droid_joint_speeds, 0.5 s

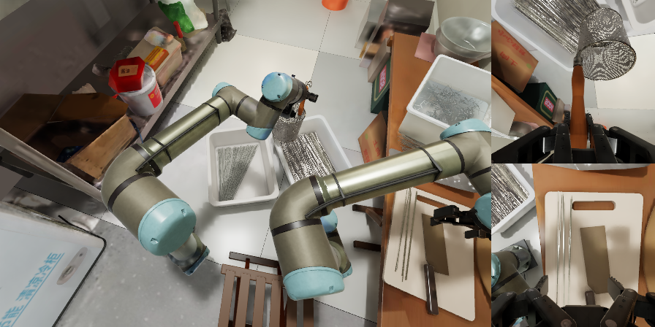R joints -171 -63 -98 -110 90 126, -90 -599 443, 0 0 -100, -45 -89 0, 87. L joints -132 -96 -93 -33 90 -9, 424 -263 468, 55 -50 -67, 58 81 -13, 23. Camera -189 -9 1101, 46 -2 -89, -5 -100 0

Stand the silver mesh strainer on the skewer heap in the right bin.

[0.00, 0.00, 0.00, 0.00, 0.00, 0.00, 0.00, -0.21, -0.06, 0.04, 0.07, -0.24, 0.20, 0.99]
